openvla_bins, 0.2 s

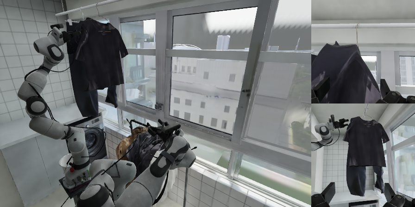R -17 118 1021, -59 -55 59, 77 -19 61, 88. L -606 -577 1254, 54 -59 60, 82 20 -54, 88. Camera 2104, 0 -93 -36

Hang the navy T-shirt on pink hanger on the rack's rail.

128 128 128 128 128 128 254 133 123 133 128 128 128 255
